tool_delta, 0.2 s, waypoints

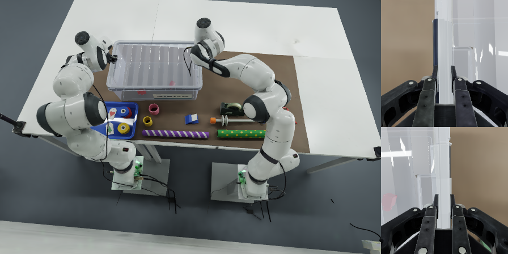R 75 977 872, 0 98 19, 100 0 0, 20. L -489 970 861, 0 91 41, 100 0 0, 21. Camera 1171, 1 92 39, 100 -1 0

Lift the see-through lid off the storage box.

R508544457500501500480 L519544464500500500480
